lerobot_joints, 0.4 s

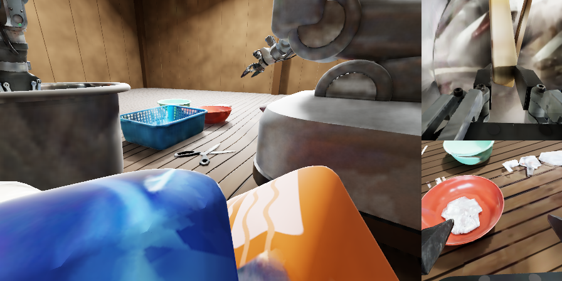R joints -109 51 48 119 51 -19 16, 382 -438 292, 80 -15 -58, -19 -98 -1, 101. L joints -36 -42 133 -58 -140 33 4, 510 563 204, 17 5 -99, 26 -97 0, 23. Camera -153 670 330, 55 -76 -35, -81 -59 0
{"right_j1.pos": -109.0, "right_j2.pos": 51.1, "right_j3.pos": 47.7, "right_j4.pos": 119.0, "right_j5.pos": 51.4, "right_j6.pos": -19.4, "right_j7.pos": 16.4, "right_grip.pos": 100, "left_j1.pos": -35.8, "left_j2.pos": -41.9, "left_j3.pos": 133.2, "left_j4.pos": -58.0, "left_j5.pos": -140.1, "left_j6.pos": 32.6, "left_j7.pos": 3.9, "left_grip.pos": 23}

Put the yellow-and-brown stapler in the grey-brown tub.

{"right_j1.pos": -109.0, "right_j2.pos": 51.1, "right_j3.pos": 47.7, "right_j4.pos": 119.0, "right_j5.pos": 51.4, "right_j6.pos": -19.4, "right_j7.pos": 16.4, "right_grip.pos": 100, "left_j1.pos": -35.8, "left_j2.pos": -41.8, "left_j3.pos": 133.3, "left_j4.pos": -58.1, "left_j5.pos": -140.0, "left_j6.pos": 32.5, "left_j7.pos": 3.9, "left_grip.pos": 36}
